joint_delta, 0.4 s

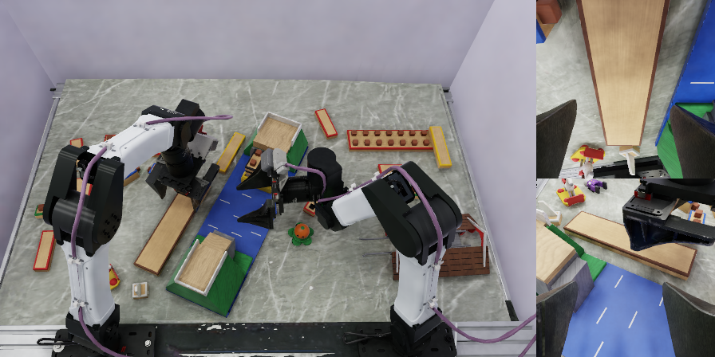R joints 31 111 42 57 -61 -8, 279 32 114, -3 100 -8, 100 3 0, 78. L joints -23 114 84 -60 2 2, 321 176 55, 2 -4 -100, -41 -91 3, 86. Camera -189 9 974, 52 -4 -85, -2 -100 3

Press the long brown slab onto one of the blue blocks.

L500528527490501500501
